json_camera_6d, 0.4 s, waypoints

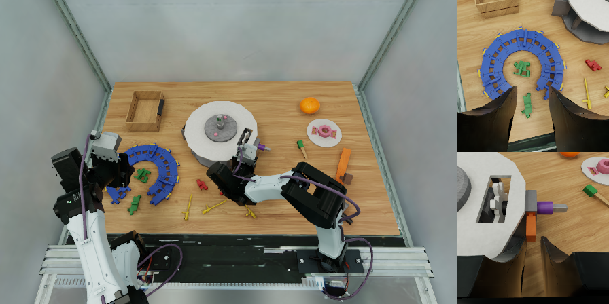R 82 23 991, 40 -69 60, 92 32 -23, 19. L -311 46 819, 21 -43 88, 97 21 -13, 43. Camera 941, -2 -50 -86
{"right": {"position": [0.082, 0.023, 0.991], "rotation": [0.032, -0.648, -0.761, 0.918, 0.321, -0.235], "gripper": 0.019}, "left": {"position": [-0.311, 0.046, 0.819], "rotation": [0.126, -0.877, -0.464, 0.969, 0.208, -0.131], "gripper": 0.043}}

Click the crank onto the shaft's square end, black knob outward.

{"right": {"position": [0.185, 0.088, 0.947], "rotation": [-0.147, -0.825, -0.545, 0.982, -0.057, -0.179], "gripper": 0.018}, "left": {"position": [-0.312, 0.046, 0.818], "rotation": [0.125, -0.877, -0.464, 0.970, 0.207, -0.131], "gripper": 0.044}}
